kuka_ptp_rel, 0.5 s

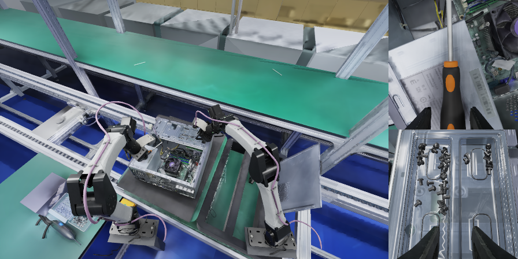R joints 30 132 121 -48 -28 -38, 446 40 165, 16 63 -76, 97 -25 -1, 29. L joints 6 85 72 -67 9 41, 292 313 175, 18 -15 -97, -59 -81 1, 34. Camera -117 29 890, 64 4 -77, 7 -100 1

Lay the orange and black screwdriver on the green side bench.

R: PTP_REL {A1 0.07, A2 -0.19, A3 -0.38, A4 0.32, A5 0.02, A6 0.16}
R: GRIP(6.6)
L: PTP_REL {A1 0.20, A2 0.05, A3 -0.47, A4 0.39, A5 0.10, A6 0.19}
L: GRIP(13.1)
